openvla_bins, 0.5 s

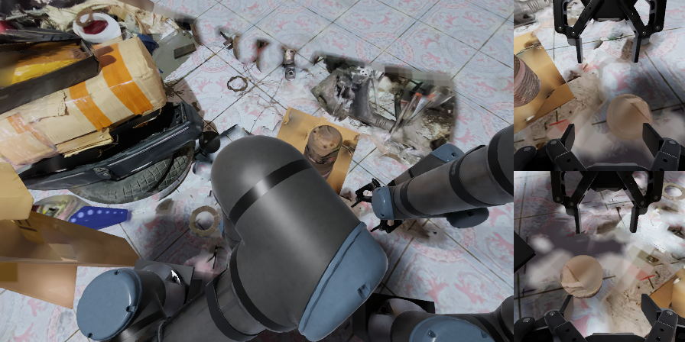R 332 151 838, -44 60 67, -51 -78 36, 88. L 238 202 822, 54 2 84, 52 78 -36, 87. Camera 1002, -7 -38 -92

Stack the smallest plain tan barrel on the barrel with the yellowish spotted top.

131 144 137 127 123 117 254 134 149 135 127 123 116 254
